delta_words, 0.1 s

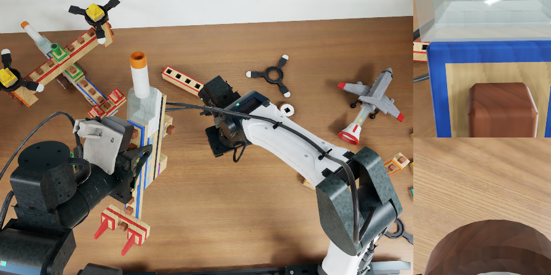R 41 798 296, -11 99 12, 93 6 36, 51. L -122 550 196, 45 51 73, 88 -10 -47, 32. Camera 893, -1 93 36, 100 1 0

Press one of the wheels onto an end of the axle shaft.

R left 18 up 54 near 17 tipaway 12 ccw 10 tipleft 11 close 41 L right 0 tipaway 0 close 32
